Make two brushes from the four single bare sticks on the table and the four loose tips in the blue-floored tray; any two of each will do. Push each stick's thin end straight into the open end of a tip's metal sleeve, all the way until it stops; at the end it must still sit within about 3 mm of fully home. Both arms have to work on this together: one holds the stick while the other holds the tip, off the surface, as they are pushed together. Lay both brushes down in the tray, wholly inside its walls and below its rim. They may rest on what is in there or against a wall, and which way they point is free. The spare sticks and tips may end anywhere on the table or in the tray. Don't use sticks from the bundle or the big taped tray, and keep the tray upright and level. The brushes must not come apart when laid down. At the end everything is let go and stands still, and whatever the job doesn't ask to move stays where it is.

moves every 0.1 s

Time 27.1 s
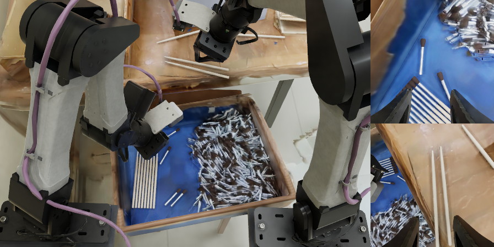C564 R509663372462592514533500595031 L485710343538587530562500421036

R490515496498496502500 L508508510503502497500
R491514495498497501500 L506508508502502498500
R492514493497497501500 L504509505
R493515492496497501500 L503509504
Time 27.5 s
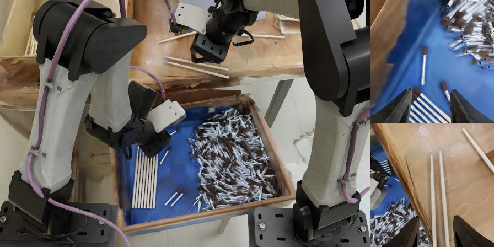C564 R507666373461591514531498595031 L487713346539587531561501421036

R494516492496498501500 L503509504
R494516491496498501500 L503509504
R495513491496498501500 L502506503
R495510491496498501500 L501504502
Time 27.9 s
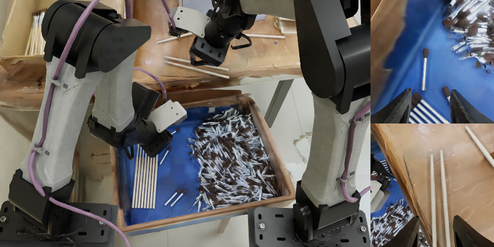C564 R506668373461591514531498595031 L488715347539586531561501421036

R496508491496498501500
R496508491496498501500
R496508490495498501500
R496508490495498500500 L500502499
